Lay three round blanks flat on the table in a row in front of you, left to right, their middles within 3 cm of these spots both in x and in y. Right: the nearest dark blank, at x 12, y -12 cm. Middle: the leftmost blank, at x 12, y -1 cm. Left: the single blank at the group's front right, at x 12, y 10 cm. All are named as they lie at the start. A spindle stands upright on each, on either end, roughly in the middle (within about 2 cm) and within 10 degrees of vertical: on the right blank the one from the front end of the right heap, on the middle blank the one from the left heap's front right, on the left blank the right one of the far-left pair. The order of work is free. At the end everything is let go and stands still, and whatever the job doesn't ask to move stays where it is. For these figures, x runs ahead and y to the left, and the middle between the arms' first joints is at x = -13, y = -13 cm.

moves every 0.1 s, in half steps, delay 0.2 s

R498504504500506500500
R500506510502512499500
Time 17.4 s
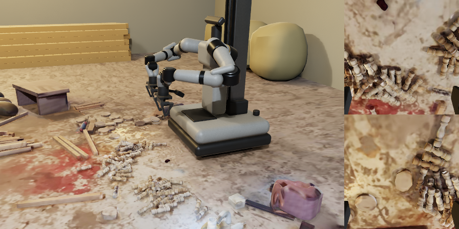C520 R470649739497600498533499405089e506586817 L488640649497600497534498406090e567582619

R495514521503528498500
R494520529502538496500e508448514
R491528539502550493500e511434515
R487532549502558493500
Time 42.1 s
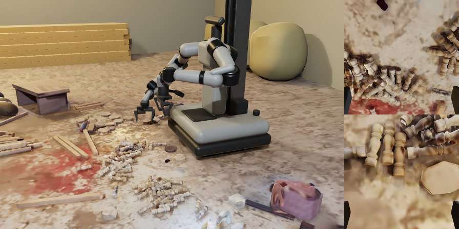C520 R451688742493578437400498509089e515602817 L488640649497600497534498406090e567582619

R453520629508564494500
R457520628508566494500
R460520625508566494500
R459520624508566494500
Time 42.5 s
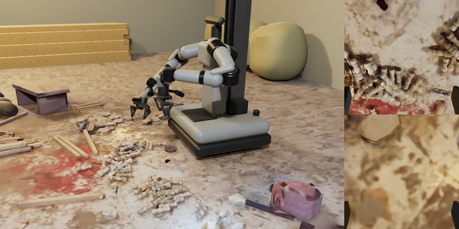C520 R440691767469580449415500553089e516596820 L488640649497600497534498406090e567582619

R460520621505566494500
R457516621502566493500
R454514617502566493500
R456518609502566493500
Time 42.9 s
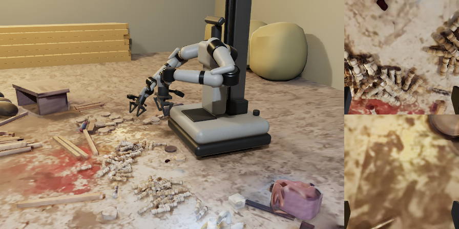C520 R430693793452583472448499586089e516597820 L488640649497600497534498406090e567582619

R452516607499566496500
R456528599496564495500
R460540594496560495500
R468544558496544495500
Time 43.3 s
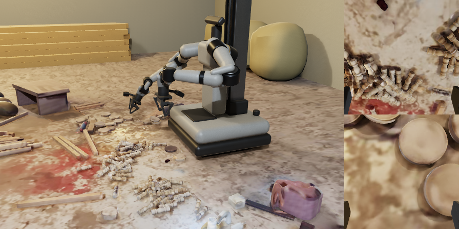C520 R420697818448585498494498600089e513605814 L488640649497600497534498406090e567582619

R474540529495530496500
R479528505494518499500
R484518499496512501500
R490510493
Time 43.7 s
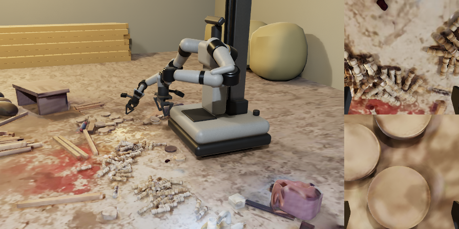C520 R416705831452587512519497598089e504611802 L488640649497600497534498406090e567582619

R495504489
R499502491
R501502494
hold
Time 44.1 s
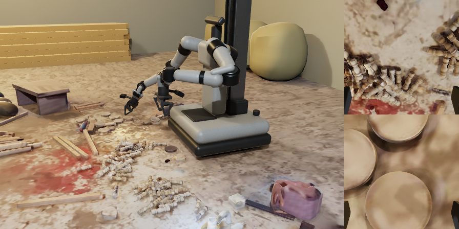C520 R415706830451587512521498598089e500611797 L488640649497600497534498406090e567582619

R500502497
hold
hold
R500502497
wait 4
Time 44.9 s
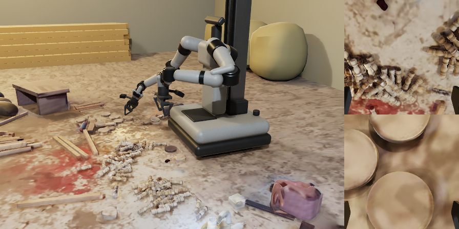C520 R415706830451587512521499598089e500611797 L488640649497600497534498406090e567582619

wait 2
R504508502500498503500
R507514502500498507500
R513530501503500515500
R518542497504500519500
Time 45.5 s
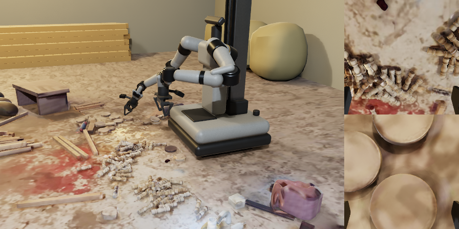C520 R414707829449585511520500598089e501613797 L488640649497600497534498406090e567582619

R518540501505500516500
R516534498503502515500
R509524496502502513500
R508520501501500509500
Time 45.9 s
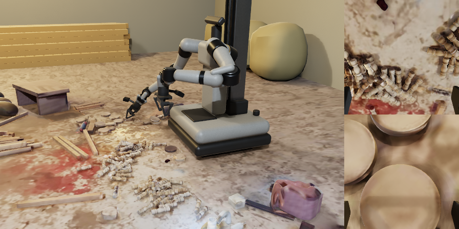C520 R416713829438577513520500598089e505618797 L488640649497600497534498406090e567582619

R510516503501500504500
R502508499501502504500
R493500498502500506500
R496502498
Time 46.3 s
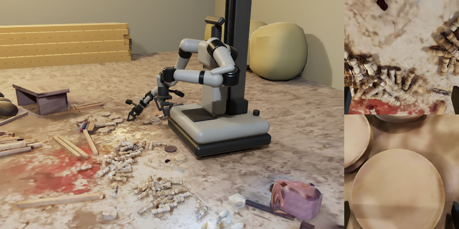C520 R418717829435574514520500598089e506621794 L488640649497600497534498406090e567582619

R502502499500500503467
R498498501500502503467
R498498504501502502480
R500498503500500500484
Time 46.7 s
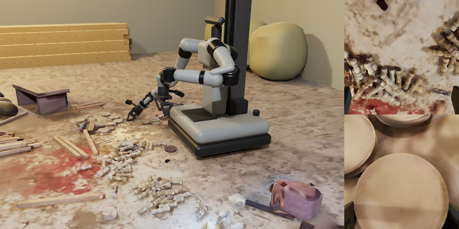C520 R417717828433573514520500598073e505621793 L488640649497600497534498406090e567582619

R500498503500500500484
R500498503500500500484
R500500500
hold
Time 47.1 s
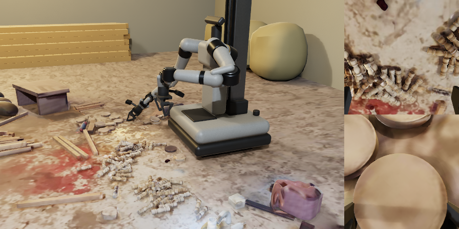C520 R418717828433573514521500598073e506621793 L488640649497600497534498406090e567582619

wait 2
R502496499500500497490
R503490500501500494490
R502478506500500490490
R499466516502502489490
R494444512501500484490
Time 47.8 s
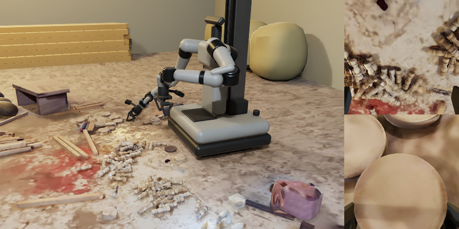C520 R418715826435575512520502598073e507620797 L488640649497600497534498406090e567582619

R494432502499496478490
R508430460499478478490
R521432420501464482490
R542462388504454485490
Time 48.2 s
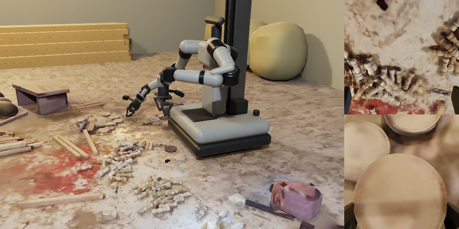C520 R416703823445583507515501599073e510613806 L488640649497600497534498406090e567582619

R553488387505452486490
R556500380503450490490
R548494379504450495490
R540488375503450498490
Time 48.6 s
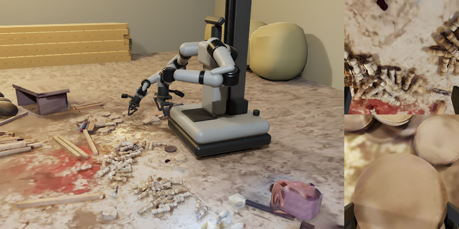C520 R424697798452587490481501598073e514606814 L488640649497600497534498406090e567582619

R539490370502450496490
R537486367502450499490
R532482368500450500490
R537486361499450498490
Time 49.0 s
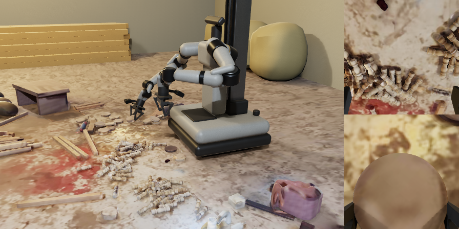C520 R433696774460589477448498585073e513604814 L488640649497600497534498406090e567582619

R539488363499450498490
R541486363498450501490
R545486365497450502490
R557490367497450502490
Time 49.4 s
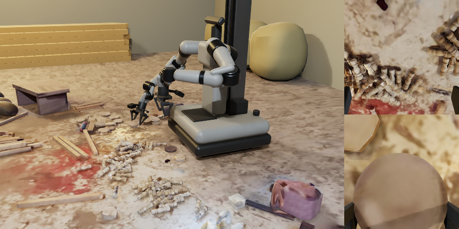C520 R442695747473590465421499561073e510607810 L488640649497600497534498406090e567582619

R561492369495452504490
R566496373492452503490
R569500378490452503490
R576502383490452503490
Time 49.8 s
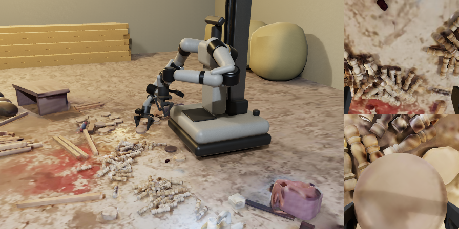C520 R456696722486589456404500530073e507611803 L488640649497600497534498406090e567582619

R578504386488454501490
R580506389488454501490
R579506388488454501490
R582506385489454498490
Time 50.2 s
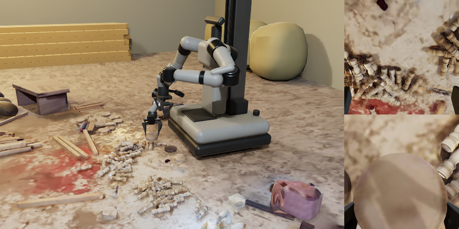C520 R473698699503585448400500496073e505615794 L488640649497600497534498406090e567582619

R582504385489454498490
R584504384489452498490
R584504384488452497490
R584506384488452497490
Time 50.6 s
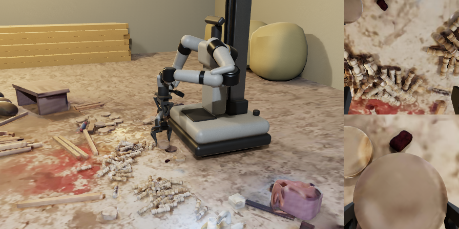C520 R491700678522582447407501463073e503621779 L488640649497600497534498406090e567582619

R587506385489452495490
R589516388490454493490e521526386
R585522389488456494490e531522376
R567534422491470491490
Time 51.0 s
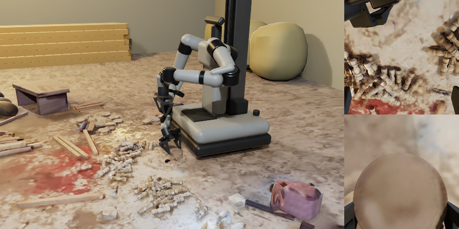C520 R508704657543577453425501433073e504625760 L488640649497600497534498406090e567582619

R545538450494482492490
R522534472495492496490
R512530486
R510522490498498497490
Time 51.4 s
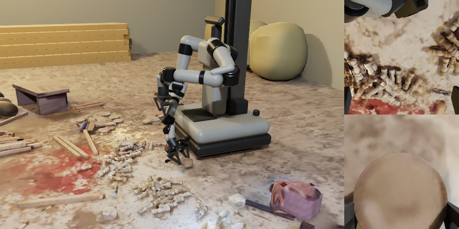C520 R517712646553573457437500422073e509627742 L488640649497600497534498406090e567582619

R506514488
R504502485
R506502491
R502504496498500501518
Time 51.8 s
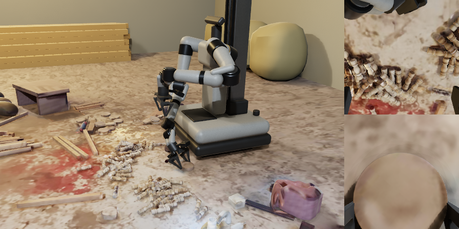C520 R519716645555573458438501421073e510627737 L488640649497600497534498406090e567582619

R500502497498500501518
R500502497499500498514
hold
hold
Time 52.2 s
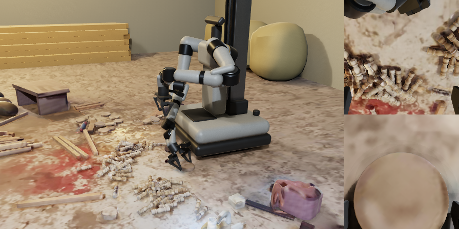C520 R519717645555572458438501421089e511627736 L488640649497600497534498406090e567582619

hold
hold
hold
hold
hold
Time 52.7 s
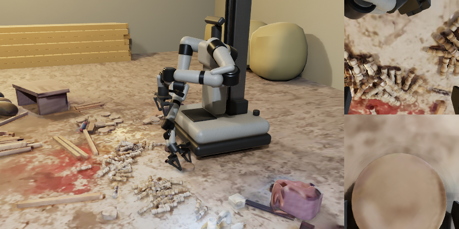C520 R519716645555572458439501421089e511626736 L488640649497600497534498406090e567582619

hold
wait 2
R498496504
R496490505
R495478504
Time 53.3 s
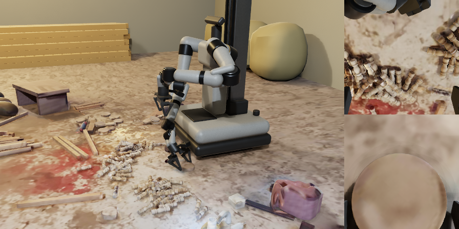C520 R519716645555572458438501421089e511627736 L488640649497600497534498406090e567582619

R490478510
R487470517502498503500
R486460518
R470452544507480510500
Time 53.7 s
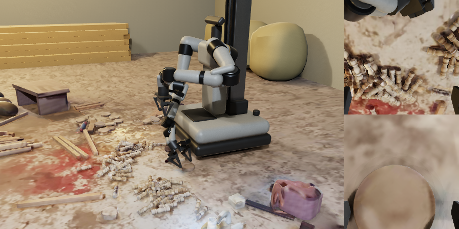C520 R518710644555571456438499421089e508626741 L488640649497600497534498406090e567582619

R453452571513462515500
R432464594514448522500
R428474602510440525500
R425484614509440526500
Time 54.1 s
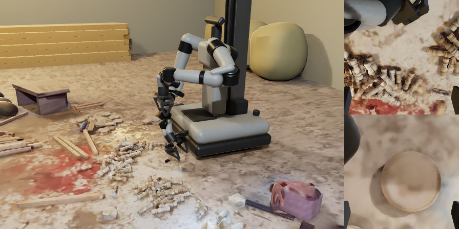C520 R511701655557578473458499409089e501621748 L488640649497600497534498406090e567582619

R418488622507444522500
R412492626505456516487e470468547
R409492623504466509487e477474544
R412498626504478499478
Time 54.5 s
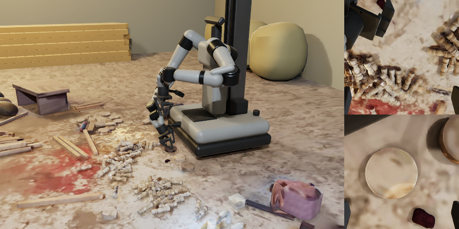C520 R497697676551586497498498400083e492612753 L488640649497600497534498406090e567582619

R414498622504486495486
R418506619504492492479
R429510613506494491487
R460524581505494496489
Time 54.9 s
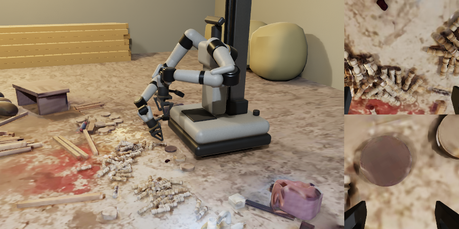C520 R480697700553584504511498401053e489608758 L488640649497600497534498406090e567582619

R487530539
R507526502e503510470
R512526493e505506479
R507512492
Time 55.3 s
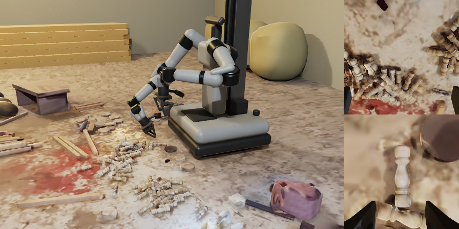C520 R474702714554584508512501401042e488608756 L488640649497600497534498406090e567582619

R503500490
hold
hold
hold
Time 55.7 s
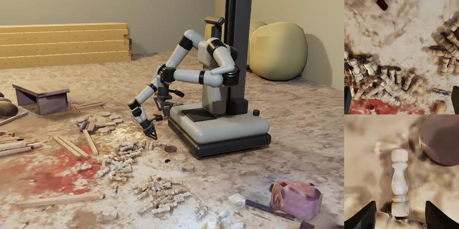C520 R475704713554584508513501401042e489610753 L488640649497600497534498406090e567582619

R501506502500498503500
R503514500
R507528502499498506500
R514540505499498506500
R516538501498498504500
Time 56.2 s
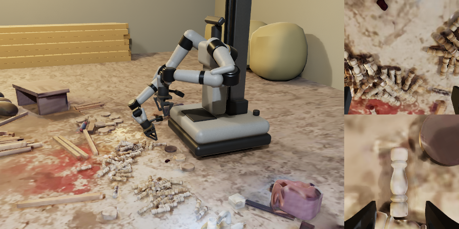C520 R475707713553585508514501401042e490612753 L488640649497600497534498406090e567582619

R513532501498502504500
R509520491
R504518495
R501514502500500503500
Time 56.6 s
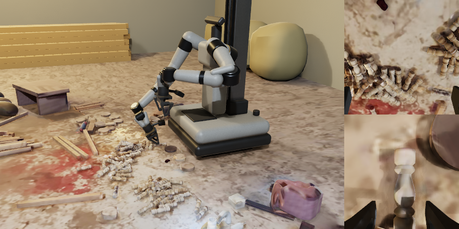C520 R478713714550586508515501401042e493616754 L488640649497600497534498406090e567582619

R510512497
R507510500
R500506500
R499502496498502501466
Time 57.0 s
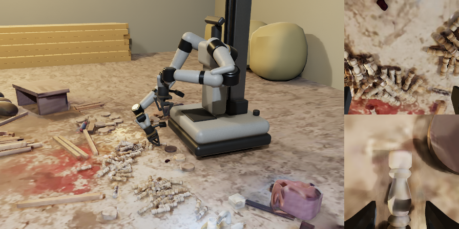C520 R479716715549587509515502401042e494618754 L488640649497600497534498406090e567582619

R501500494498500501466
R499500498498500501480
R496500498498502501491
R498500497498502501491
